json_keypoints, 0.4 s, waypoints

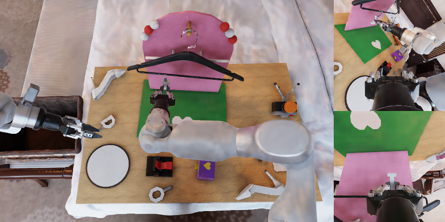R 636 117 262, 88 3 -47, -2 100 2, 13. L 386 312 330, 6 -79 -61, -57 -53 63, 51. Camera 167 26 1077, 40 8 -91, 14 -99 -2
{"right": {"points": [529.8, 113.9, 318.6, 635.9, 100.8, 261.6, 635.2, 134.1, 262.3]}, "left": {"points": [378.8, 407.0, 403.4, 366.1, 293.3, 352.5, 406.2, 330.9, 307.9]}}

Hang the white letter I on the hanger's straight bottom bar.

{"right": {"points": [545.8, 114.8, 317.4, 651.8, 108.5, 260.6, 651.3, 128.5, 261.0]}, "left": {"points": [378.9, 407.0, 403.5, 366.0, 293.3, 352.7, 406.4, 331.2, 307.7]}}
